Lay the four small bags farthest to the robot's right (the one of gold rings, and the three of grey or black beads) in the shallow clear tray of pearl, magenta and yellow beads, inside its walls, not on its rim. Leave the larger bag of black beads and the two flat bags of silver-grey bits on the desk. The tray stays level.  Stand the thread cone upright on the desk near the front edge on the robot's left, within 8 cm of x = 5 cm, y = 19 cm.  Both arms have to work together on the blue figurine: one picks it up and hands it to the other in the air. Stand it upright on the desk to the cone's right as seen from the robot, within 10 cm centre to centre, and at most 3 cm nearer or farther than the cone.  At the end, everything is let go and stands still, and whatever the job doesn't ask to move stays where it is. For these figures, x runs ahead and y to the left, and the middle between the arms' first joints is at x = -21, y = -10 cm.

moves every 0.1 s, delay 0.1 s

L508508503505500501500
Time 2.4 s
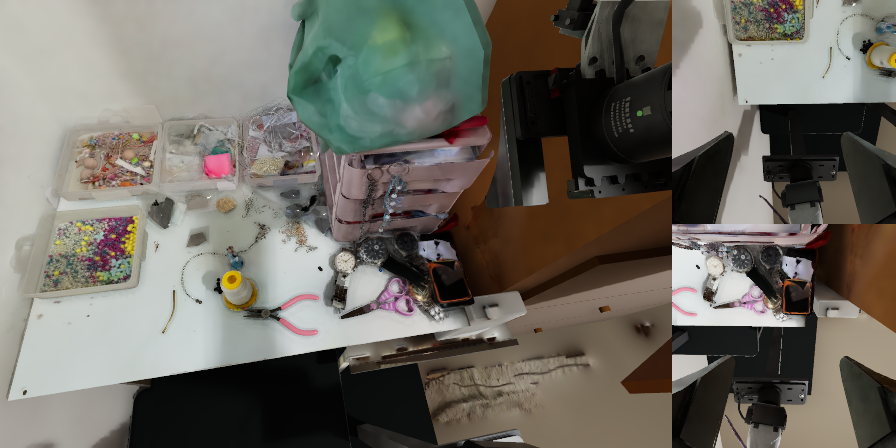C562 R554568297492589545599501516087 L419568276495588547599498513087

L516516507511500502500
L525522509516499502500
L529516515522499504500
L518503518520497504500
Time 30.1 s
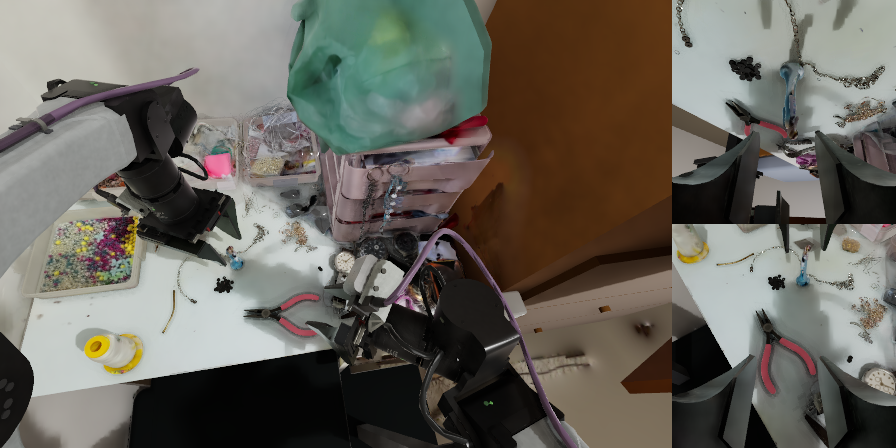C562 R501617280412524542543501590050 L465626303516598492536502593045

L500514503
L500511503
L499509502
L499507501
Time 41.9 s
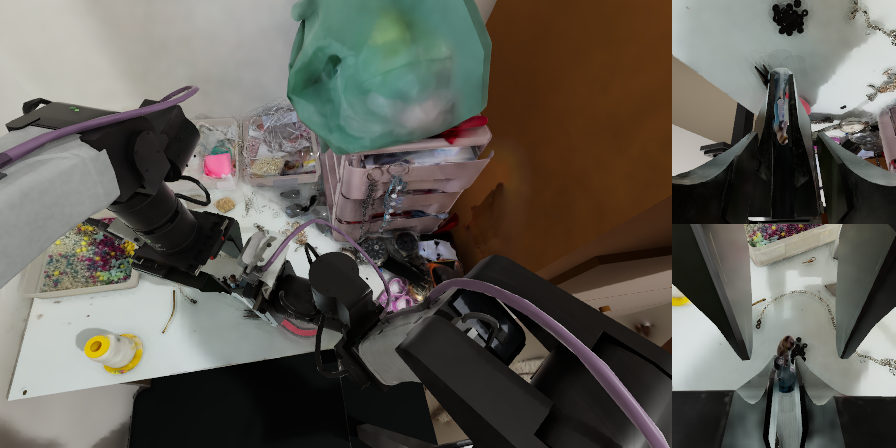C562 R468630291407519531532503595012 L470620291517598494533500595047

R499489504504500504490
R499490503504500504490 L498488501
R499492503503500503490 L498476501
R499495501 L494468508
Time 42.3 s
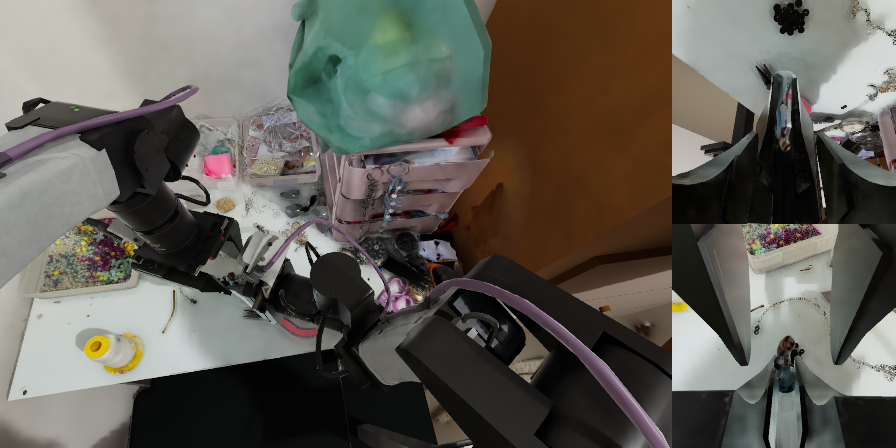C562 R468628292406516531532501595012 L470619291517598494533500595047

L489466514
L486479513
R501502499 L484494508496500502500
R501502499 L485503503494500502500
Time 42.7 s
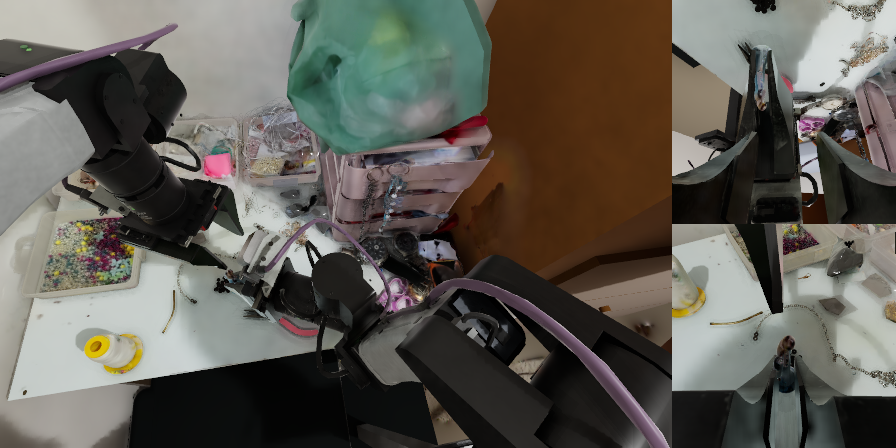C562 R467626292406514532532500595012 L469608296518598498533496594047

R501502499 L487503504496500502500
R501502499 L488501508
R500502499 L488500508
R500502499 L488501509
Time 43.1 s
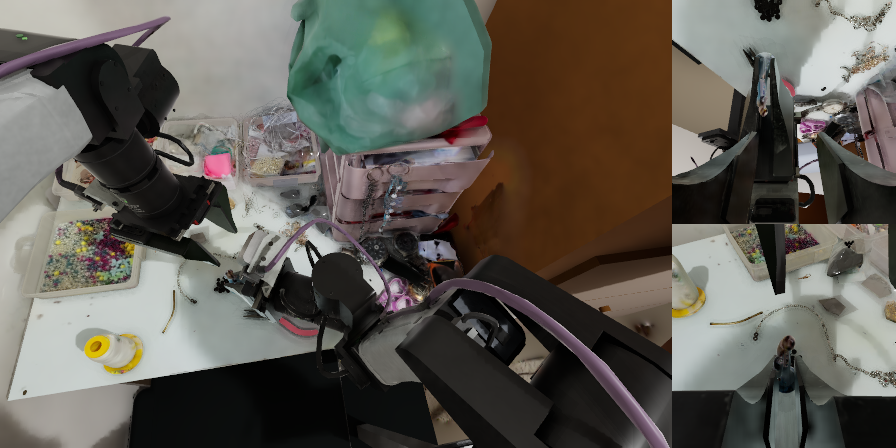C562 R467626292406514532532500595012 L467608297518598495533499595047

R501502499 L490502506
R501502500 L491503504
R501502499 L492503502
R500502499 L492503503
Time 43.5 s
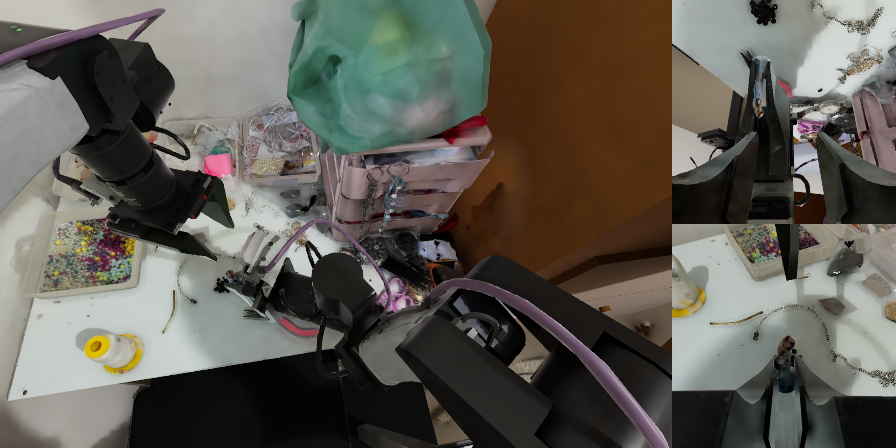C562 R467626292406514532532500595012 L466608298518598495533499595047

R500502499 L492503503
L492503503
L493503502
L496502501
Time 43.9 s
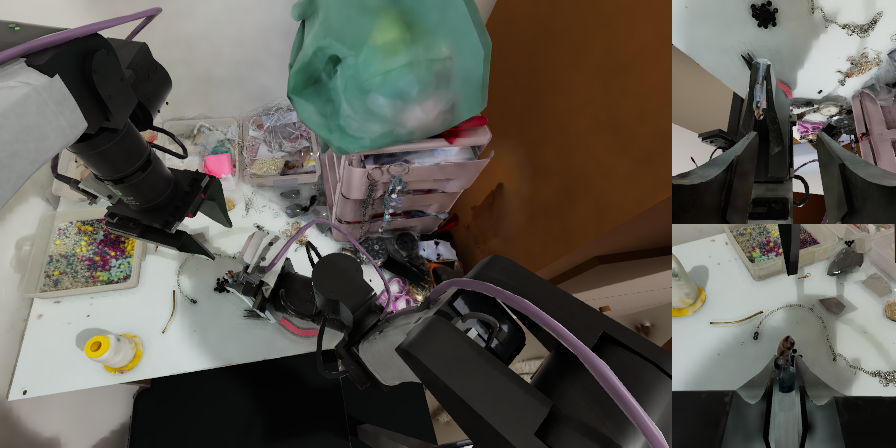C562 R467627292406514532532500595012 L465608299518598494532499595047

L498501501
hold
hold
hold
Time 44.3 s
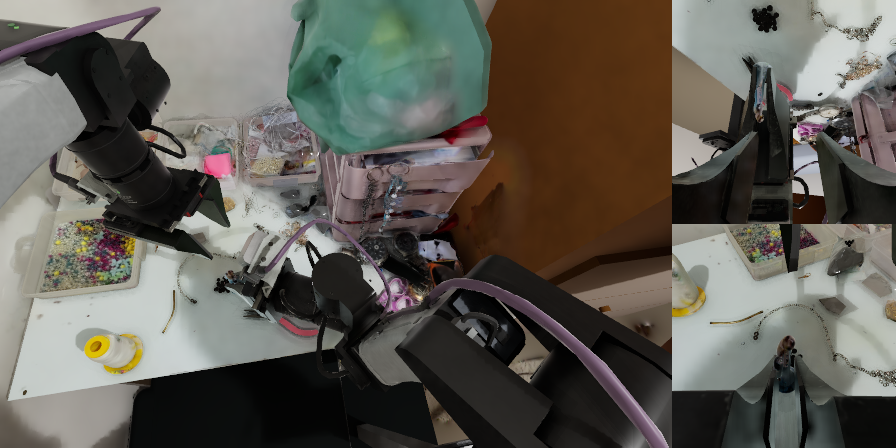C562 R467627292406514532532500595012 L465609299517598494533500595047

hold
hold
L500503503502503504500
L499505507505506508500
R490501490 L499509512509509513500
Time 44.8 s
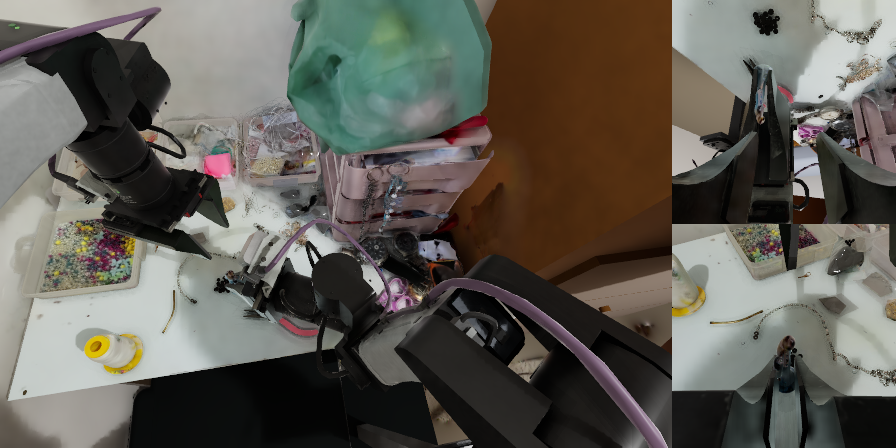C562 R467627292406514532532500595012 L464609299515599494533500594047

R479501480 L500511516513511516500
R470501472 L501513520515513517500
R467500471 L500514522516513517500
R478498485500504501490 L498511518513509513500
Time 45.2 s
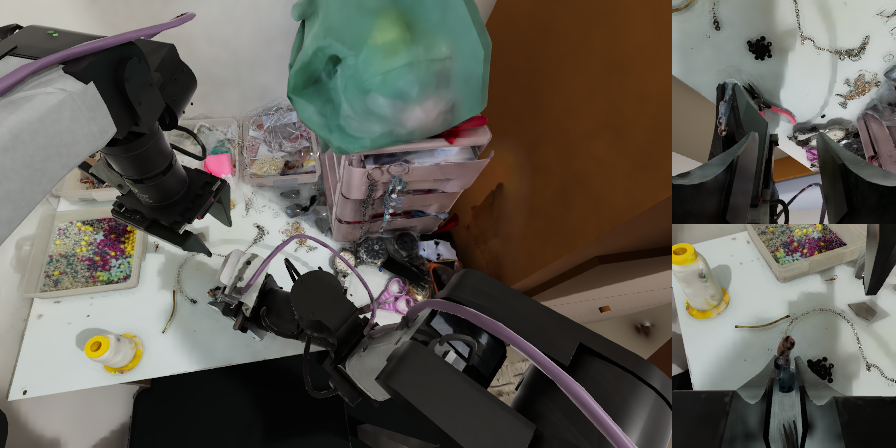C562 R461628283405515527528501596012 L464612302500600501543499590047

R478495489501506501490 L497510520514509514500
R473493489502506502490 L497510521515510515500
R476492492502505503490 L499507518513509512500
R472495488501504503490 L500507521515510513500
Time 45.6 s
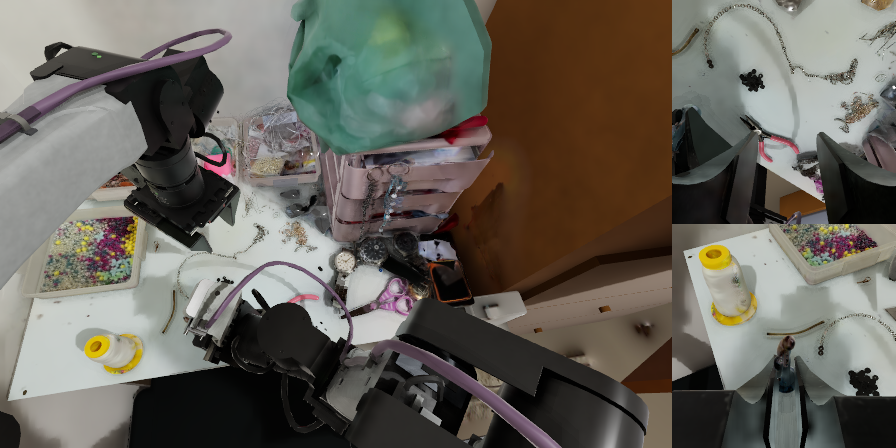C562 R454630275405517527528501596012 L463617305488599510552498585047

R471497488501505503490 L498507524516510514500
R475494493502505503490 L499505520514508512500
R480497496502504504490 L500504524516509513500
R488500504502505504490 L499506527518510514500
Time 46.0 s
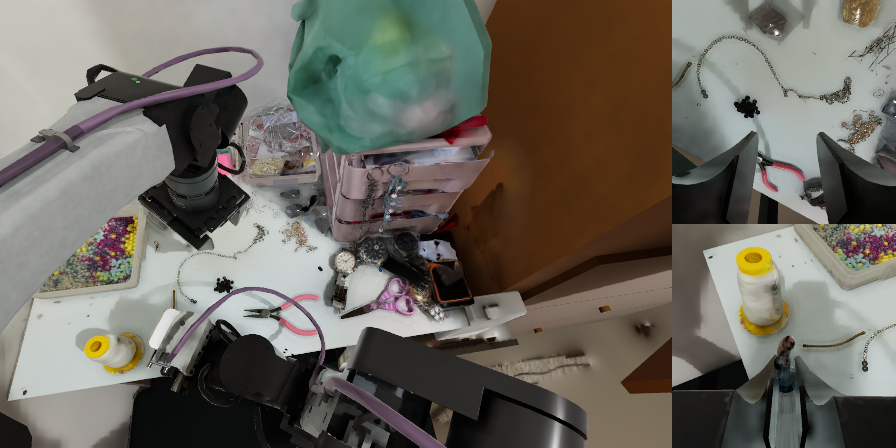C562 R447632268405519527527501596012 L462620309477595519560498580047

R491503507502505505490 L499510530519512517500
R491497508502504507490 L500510534520513518500
R490492507503503507490 L500507538521513517500
R491494505502502506490 L500507538520511515500
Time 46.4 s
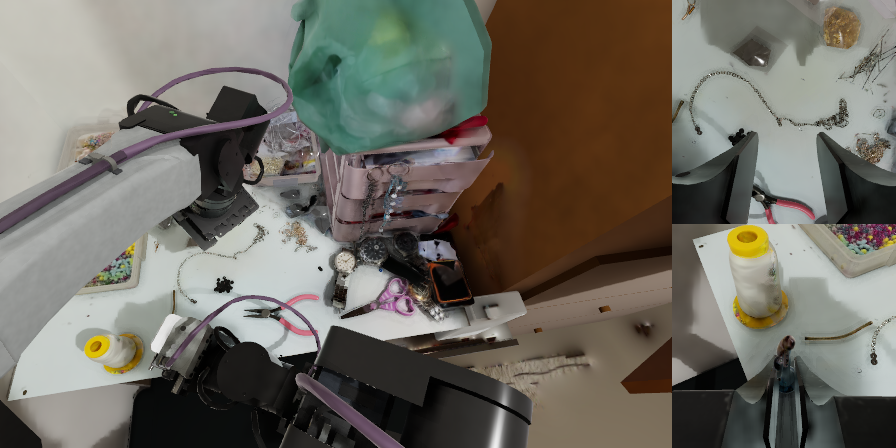C562 R446637269406519530530501595012 L462626313466589532570501572047

R492495504502502504490 L499507534517509513500
R493495504501502504490 L500505527514506510500
R494496503501502503490 L501506523512505508500
R494497503501502503490 L502505519511504507500
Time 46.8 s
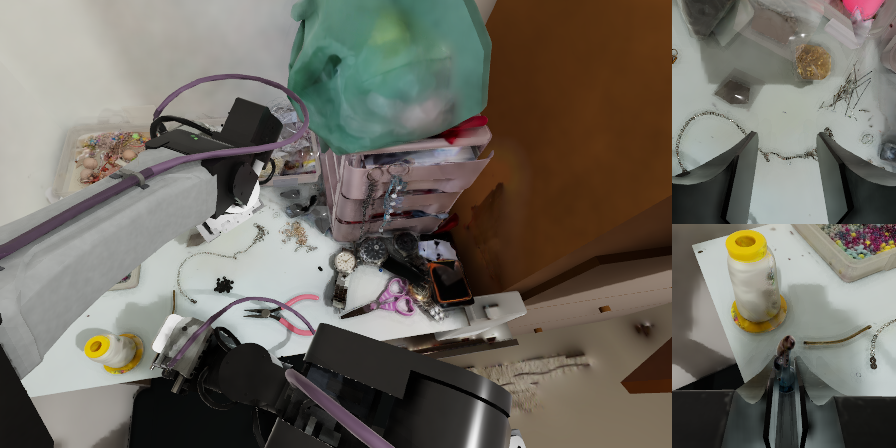C562 R446637269406516530531500595012 L460629321460580545576501565047

R494497503 L503506518510504506500
R495498503 L504506517509504505500
R495499502 L504506516509504505500
R495499502 L504505516508503505500
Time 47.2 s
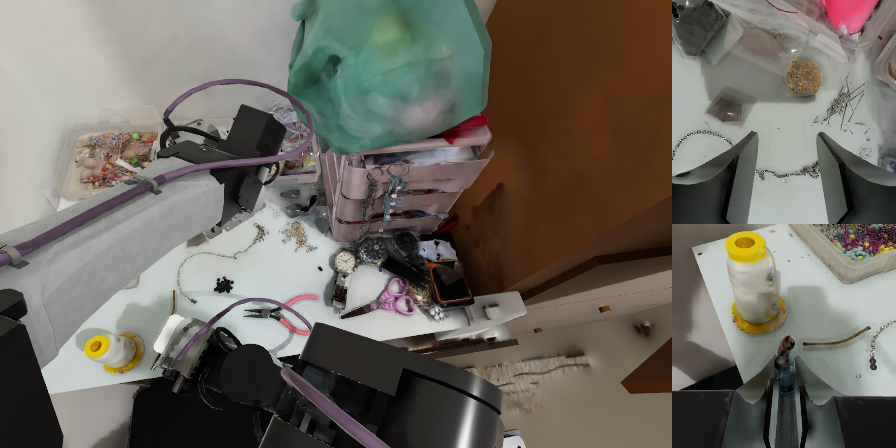C562 R446637269406515531531500595012 L460631323458576549578502562047

R495500502 L504504514508503505500
R495500502 L504502511507502503500
R495500502 L504500509507501502500
R495500502 L504499508506501501500
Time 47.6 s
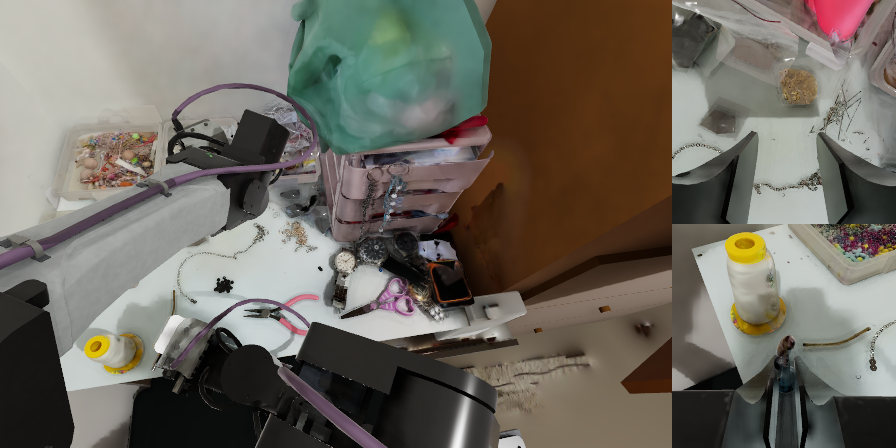C562 R445637270406515531531500595012 L460632325457574552580504560047

R496500502 L504500506506500501500
R497500502 L504500506505500501500
R498500501 L504500505505500501500
L504499505505500501500
